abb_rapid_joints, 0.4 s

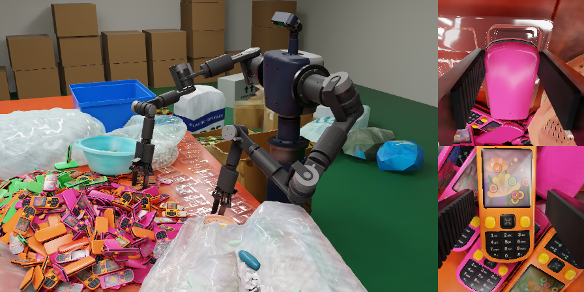R joints -17 90 18 -38 65 70 3, 670 -94 47, 24 16 -96, 54 -84 0, 58. L joints 32 64 139 105 -48 -111 -60, 435 254 40, 30 3 -95, -9 100 0, 43. Camera 946 1676 875, -32 -88 -34, -94 34 0
T_ROB_R: MoveAbsJ [-17.3,90.0,17.7,-38.1,64.7,70.1,3.4], vmax, fine, tool0;
T_ROB_R: g_MoveTo 58.0;
T_ROB_L: MoveAbsJ [32.5,63.8,139.4,105.4,-48.2,-111.2,-60.3], vmax, fine, tool0;
T_ROB_L: g_MoveTo 43.4;

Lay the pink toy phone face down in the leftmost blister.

T_ROB_R: g_MoveTo 59.4;
T_ROB_L: MoveAbsJ [33.1,63.9,139.6,104.4,-47.7,-110.4,-59.2], vmax, fine, tool0;
T_ROB_L: g_MoveTo 32.1;
